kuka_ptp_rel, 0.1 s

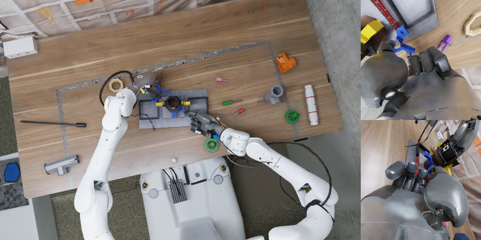R joints -42 -53 -41 -112 110 -17 -34, 528 -54 76, 50 87 0, 0 0 100, 14, tips -44 -147 236, -43 -170 235, -11 -127 172, 11 -127 167, 23 -134 139. L joints 6 27 54 -70 22 7 -39, 641 41 85, -29 -19 -94, 96 -6 -29, 35, tips -74 142 220, -73 188 222, -32 148 127, -13 151 125, 2 166 111. Camera 290 20 1384, 16 -3 -99, -21 -98 0

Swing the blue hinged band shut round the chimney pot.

R: GRIP(0.0)
L: PTP_REL {A1 -0.21, A2 0.31, A3 -1.05, A4 3.26, A5 -3.17, A6 -3.82, A7 -1.90}
L: GRIP(37.2)
